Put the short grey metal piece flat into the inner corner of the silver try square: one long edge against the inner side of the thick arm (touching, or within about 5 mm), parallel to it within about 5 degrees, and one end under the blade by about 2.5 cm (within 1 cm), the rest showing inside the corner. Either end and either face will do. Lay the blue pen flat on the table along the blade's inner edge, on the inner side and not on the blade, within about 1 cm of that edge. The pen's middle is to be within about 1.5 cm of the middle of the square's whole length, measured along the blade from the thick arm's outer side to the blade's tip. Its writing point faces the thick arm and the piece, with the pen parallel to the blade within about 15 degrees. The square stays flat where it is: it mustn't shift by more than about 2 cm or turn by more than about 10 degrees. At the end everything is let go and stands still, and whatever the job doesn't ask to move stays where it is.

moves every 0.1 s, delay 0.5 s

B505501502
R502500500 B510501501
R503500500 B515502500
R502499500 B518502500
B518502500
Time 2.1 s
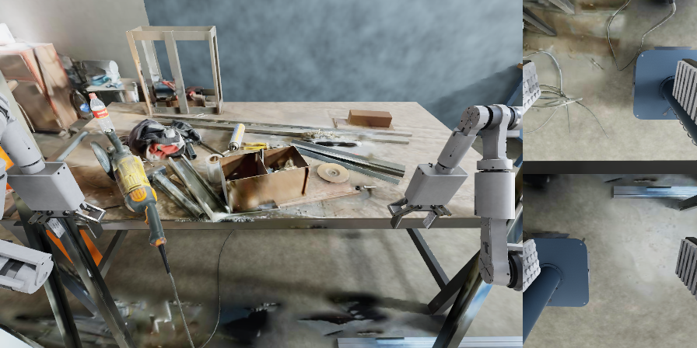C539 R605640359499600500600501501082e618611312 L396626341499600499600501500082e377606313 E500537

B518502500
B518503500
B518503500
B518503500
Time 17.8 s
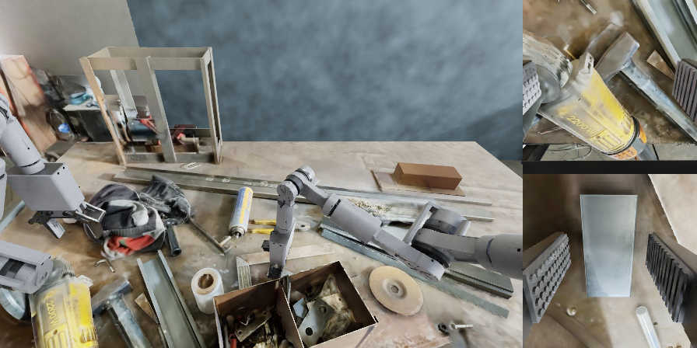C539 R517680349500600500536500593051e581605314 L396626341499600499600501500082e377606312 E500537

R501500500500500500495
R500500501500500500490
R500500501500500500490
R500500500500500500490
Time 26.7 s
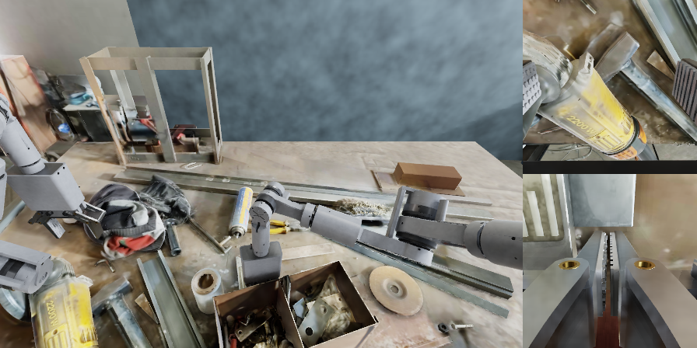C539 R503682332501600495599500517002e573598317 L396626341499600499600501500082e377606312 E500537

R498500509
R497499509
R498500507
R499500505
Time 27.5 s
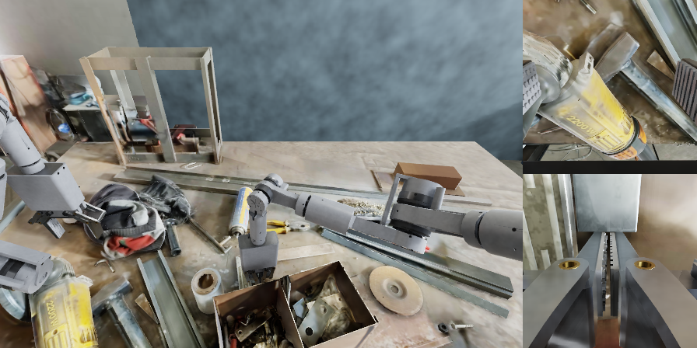C539 R502682340501600495599500516002e569593320 L396626341499600499600501500082e377606312 E500537

R500491499
hold
hold
hold
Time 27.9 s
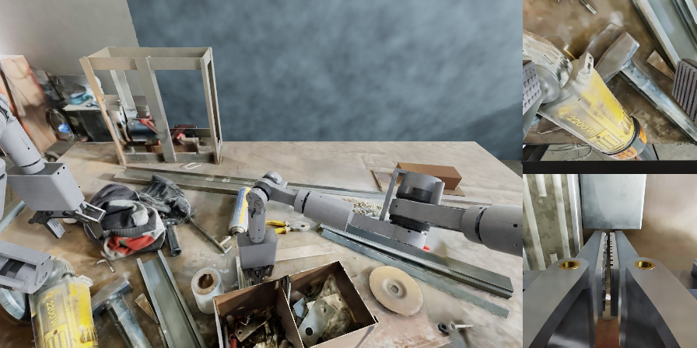C539 R501681341500600495599501517002e569591321 L396626341499600499600501500082e377606312 E500537

R501498502499495500518
R501497504499490500518
R514493509501480501513
R526489512501470502500
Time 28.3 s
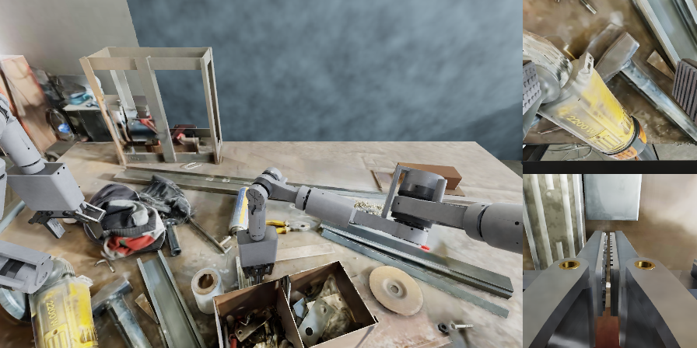C539 R501678340500600495599501517002e570590322 L396626341499600499600501500082e377606312 E500537

R546490516500462502500
R559491517500456503500
R569495516500455503500
R571498513500455502500
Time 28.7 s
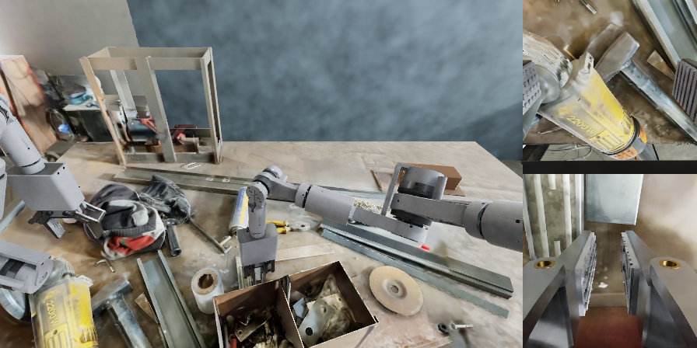C539 R502677341500600494596501529018e572589323 L396626341499600499600501500082e377606312 E500537

R567500511499461501500
R560500508499467501500e551497496
R542501506499478501500e535501495
R525501503499488501500
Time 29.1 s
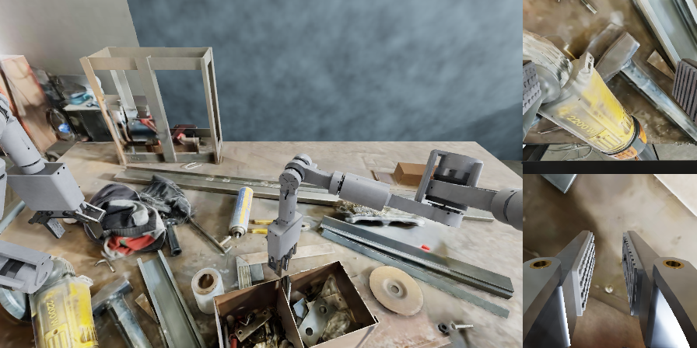C539 R521672347499600494560505580019e591586329 L396626341499600499600501500082e377606312 E500537

R511500501500494500500
R503500501
hold
hold
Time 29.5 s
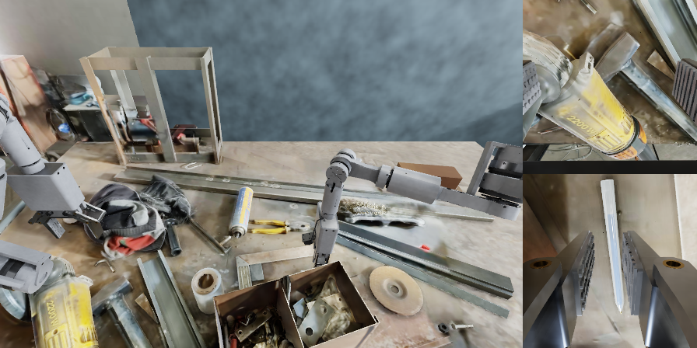C539 R547672350500600493508507599019e613583330 L396626341499600499600501500082e377606312 E500537

R500503500
R500505500
R499509499
R499513499
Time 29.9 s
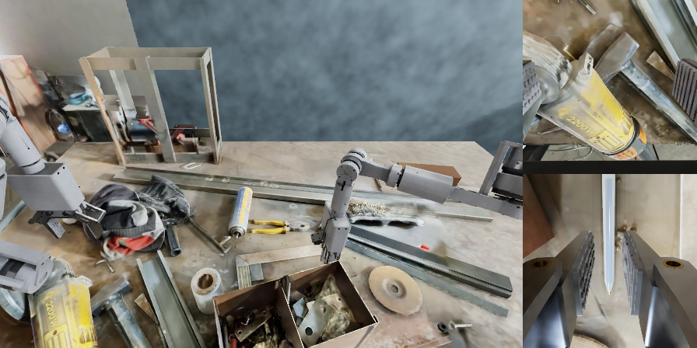C539 R551672351500600493500507600019e618583330 L396626341499600499600501500082e377606312 E500537

R500512499
R500510499
R500511499
R500512498
R500509499
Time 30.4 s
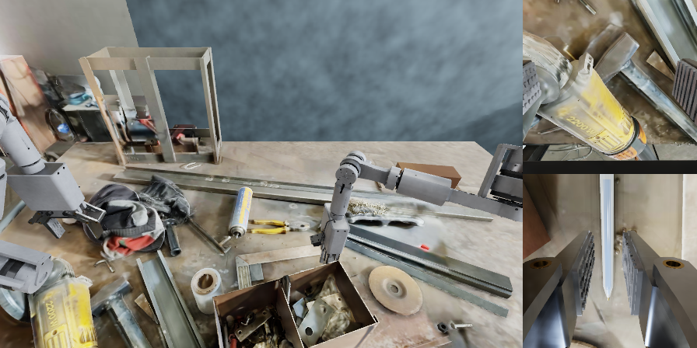C539 R551675351500600493500507600019e618584329 L396626341499600499600501500082e377606312 E500537

R500506499
R500503499500499500489
R500501499500499500489
R500500500500500500493
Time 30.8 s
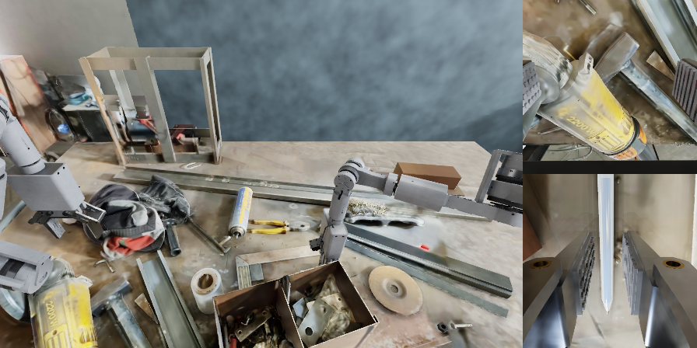C539 R551680351500600493500507600019e617586328 L396626341499600499600501500082e377606312 E500537

hold
hold
hold
hold
